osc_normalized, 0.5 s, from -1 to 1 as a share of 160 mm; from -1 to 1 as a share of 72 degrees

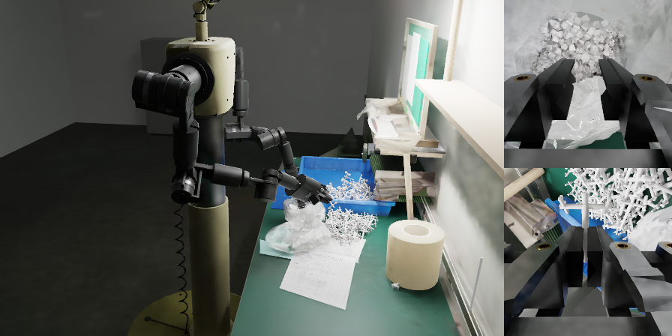R 506 92 144, 58 64 -51, -69 6 -72, 3. L 411 162 54, 27 8 -96, 27 -96 0, 20. Base. Camera 473 -1572 869, -14 93 -34, 99 15 0

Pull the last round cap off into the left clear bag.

[0.331, 0.218, -0.148, 0.239, 0.355, -0.258, 1.00, -0.068, 0.067, 0.523, -0.046, 0.143, 0.086, 0.44, 0.000, 0.000, 0.000]
